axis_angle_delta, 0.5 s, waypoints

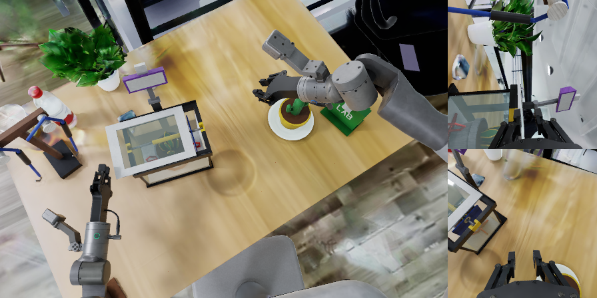R 547 -77 309, 49 51 -71, 72 -69 0, 26. L 448 353 191, 98 -18 0, 0 1 100, 20. Camera 177 83 1025, 31 -6 -95, -18 -98 0

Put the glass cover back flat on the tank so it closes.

right position: 0.0 0.0 0.0; gripper: 2.6
left position: 0.9 -1.9 0.2; rotation: 0.06 0.02 -1.00 7.9; gripper: 2.0
